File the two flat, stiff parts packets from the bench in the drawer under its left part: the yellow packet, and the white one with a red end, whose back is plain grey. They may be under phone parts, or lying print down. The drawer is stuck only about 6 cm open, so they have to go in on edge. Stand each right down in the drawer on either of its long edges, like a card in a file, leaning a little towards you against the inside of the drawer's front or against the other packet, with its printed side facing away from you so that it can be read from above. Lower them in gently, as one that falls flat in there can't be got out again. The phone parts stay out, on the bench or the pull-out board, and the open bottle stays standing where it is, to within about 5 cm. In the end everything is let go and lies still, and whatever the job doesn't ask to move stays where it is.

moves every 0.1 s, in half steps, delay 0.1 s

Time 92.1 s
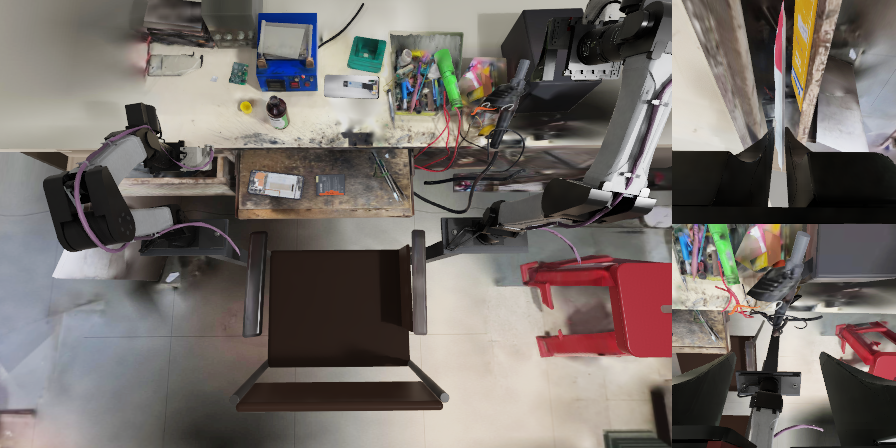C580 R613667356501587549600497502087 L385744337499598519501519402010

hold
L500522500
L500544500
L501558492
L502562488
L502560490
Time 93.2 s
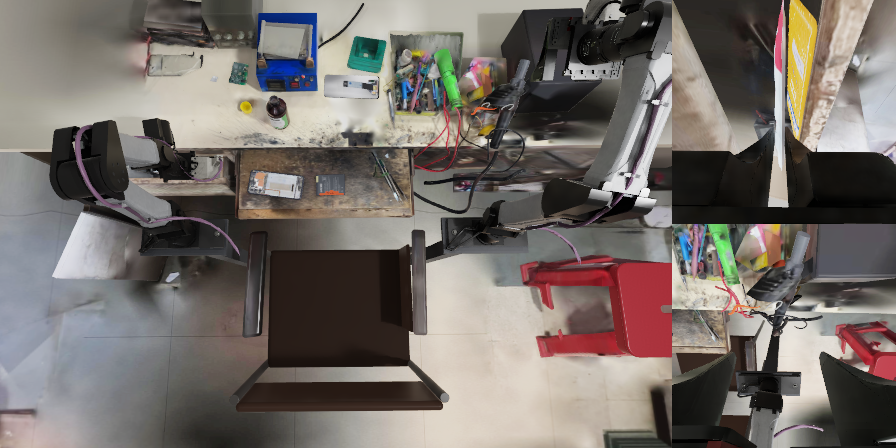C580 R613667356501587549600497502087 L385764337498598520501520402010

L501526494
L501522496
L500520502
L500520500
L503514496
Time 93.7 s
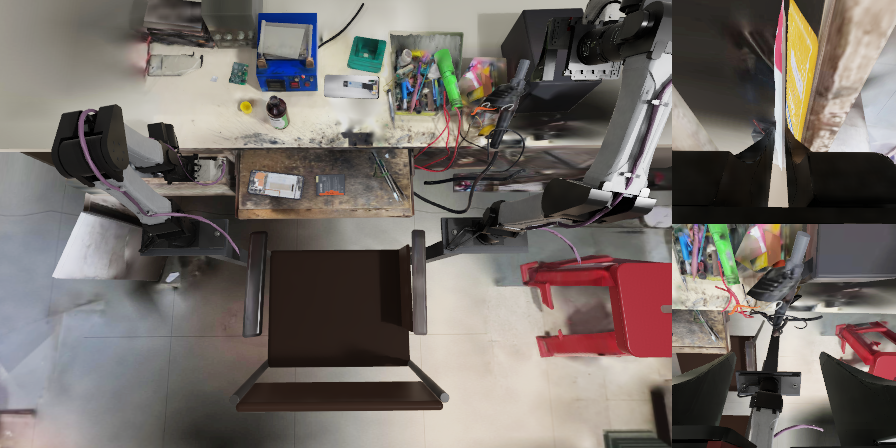C580 R613667356501587549600497502087 L385769338498598520501520402010

L503516496
L501518496494498499491
L501520496494498499491
L501520494494498499491
L500516490494498501491
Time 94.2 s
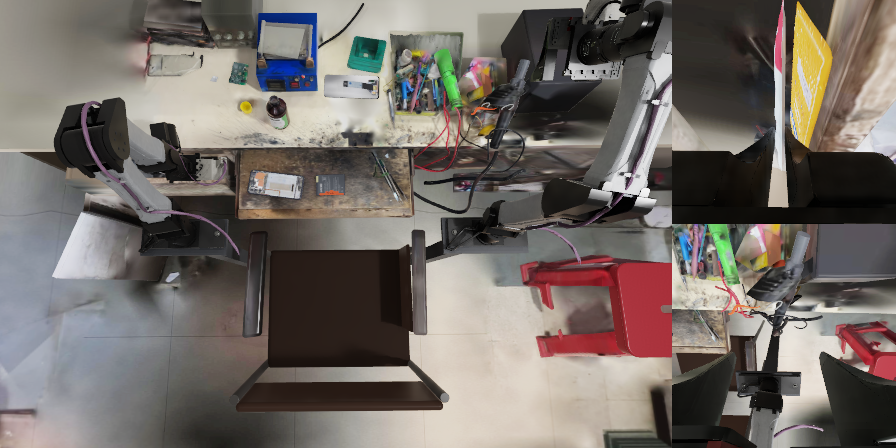C580 R613667356501587549600497502087 L385772340499598521500521402010

L500512488492498501491
L500510486492498501491
L500508486492498501491
L500508486494498501491
L500508486494498501491
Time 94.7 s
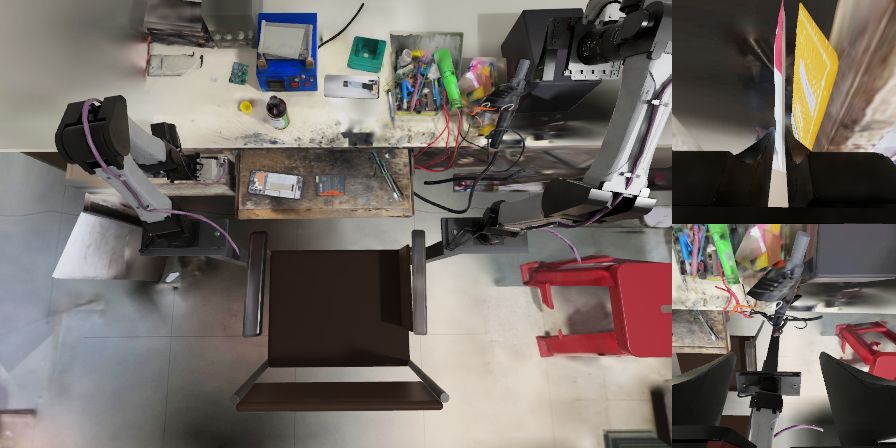C580 R613667356501587549600497502087 L385772340499598521500521402010

L500508486494498501491
L501508484494498501491
L500508486494498501491
L501508484494498501491
L501508484494498501491
L501508484494498501491
L501508484494498501491
L501504484494498501514
L501502484494498501508
L501502484494498501506
L499500482492498501500
L499498482494498501500
L499494480494498501500
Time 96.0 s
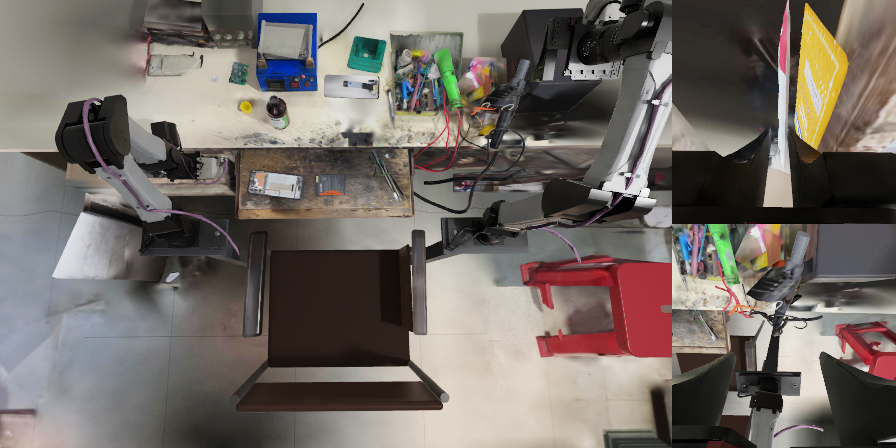C580 R613667356501587549600497502087 L385772341499598522500522402017

L499488480
L500480478
L500472478
L497466479
L496458485
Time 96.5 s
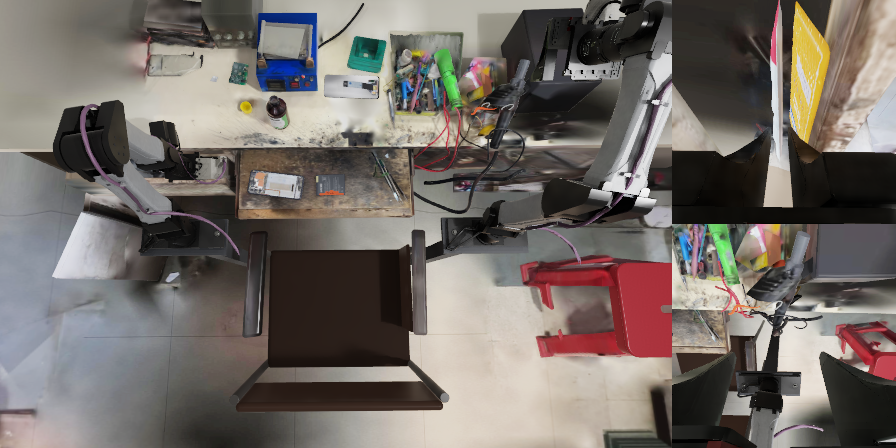C580 R613667356501587549600497502087 L386769339499598520500520402017

L495450491
L494434497
L493422505
L492398513506498503500
L490380521510498504500
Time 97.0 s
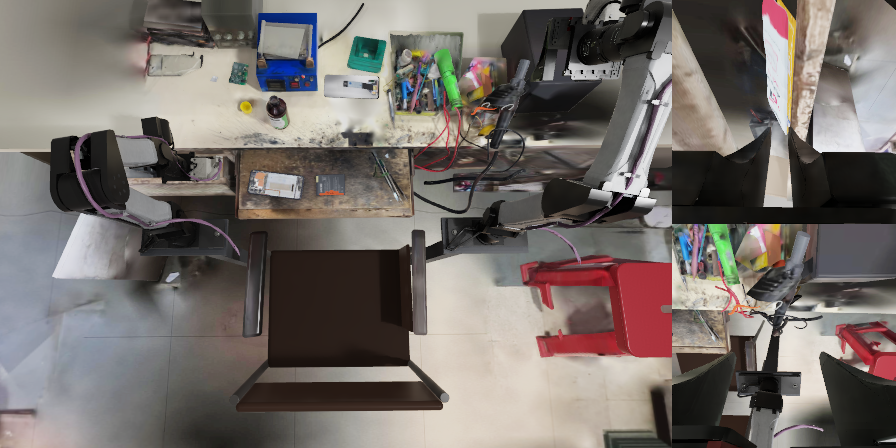C580 R613667356501587549600497502087 L387758333500599513500513401017

L487366540517498505500
L486364544519498505500
L488388536515498505540
L488408533513498504540
L490440525512498504540
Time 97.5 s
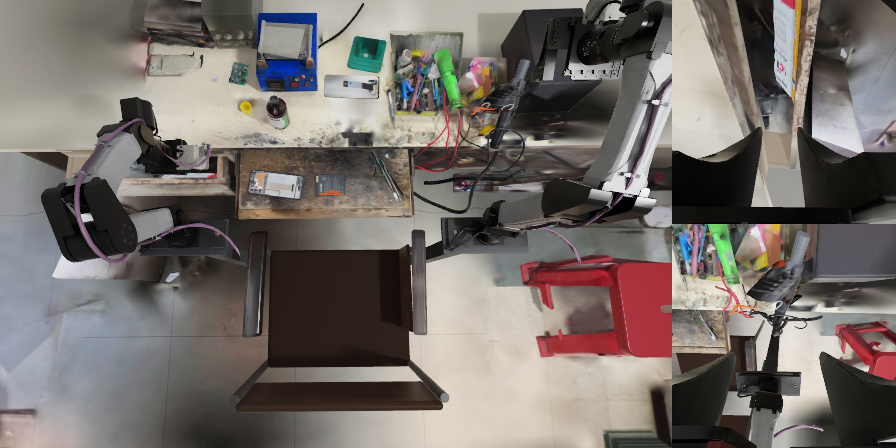C580 R613667356501587549600497502087 L387737334500599514500514401046

L490460523512498504531
L491472517510498504522
L491474517510498504506
L491474517510498504500
L491474517510498504500
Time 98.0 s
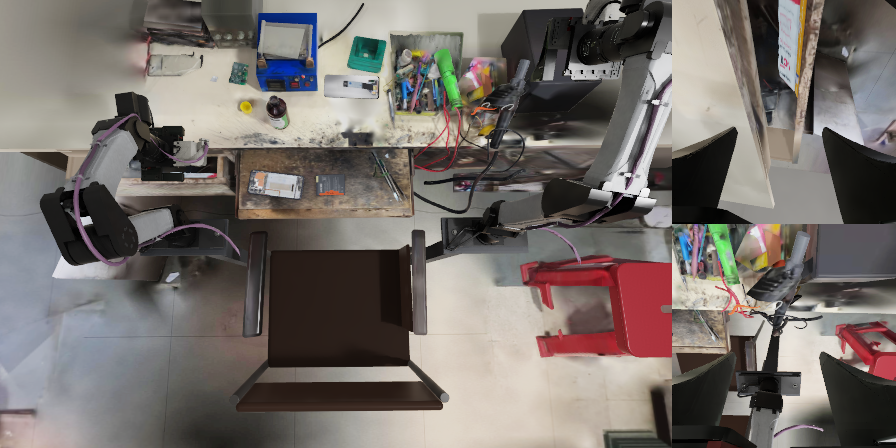C580 R613667356501587549600497502087 L386733335500599515500515401087

L494480513508498503500
L495488507
L496496501
L498498502
hold
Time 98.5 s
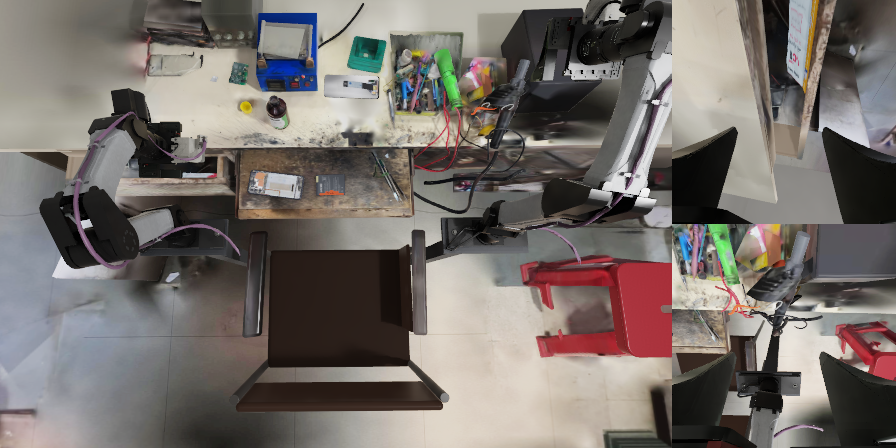C580 R613667356501587549600497502087 L386731337499598518500518402087

hold
hold
hold
hold
hold
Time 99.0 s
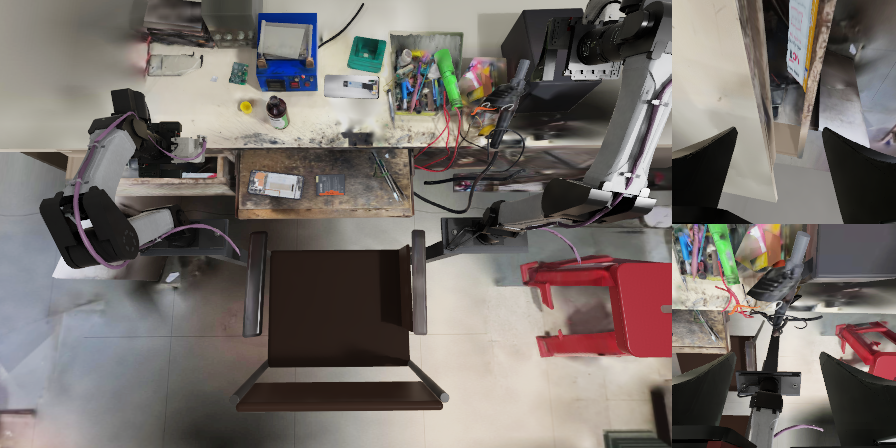C580 R613667356501587549600497502087 L386731337499598518500518402087

hold
hold
hold
hold
hold
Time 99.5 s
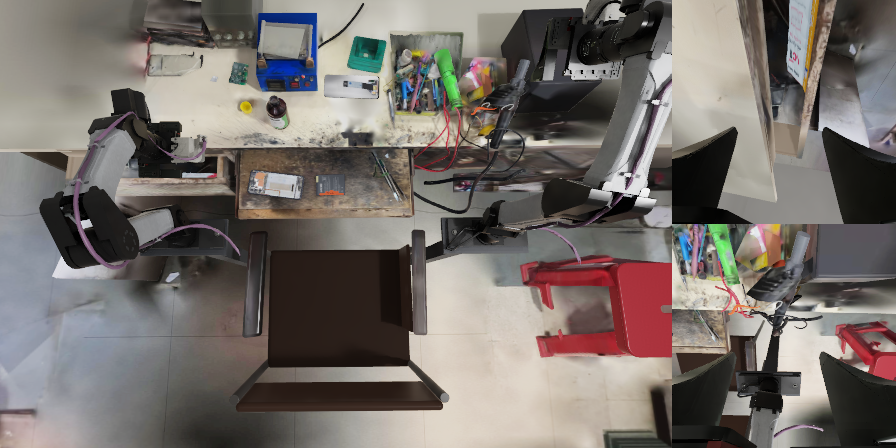C580 R613667356501587549600497502087 L386731337499598518500518402087

hold
hold
hold
hold
hold
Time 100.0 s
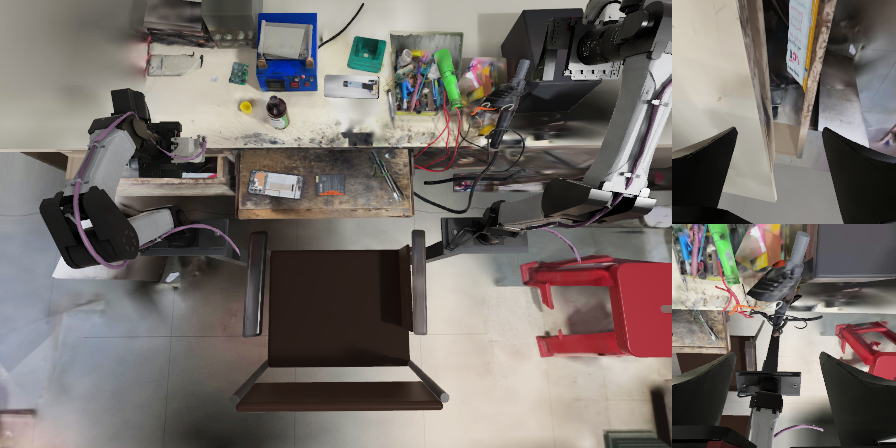C580 R613667356501587549600497502087 L386731337499598518500518402087

done
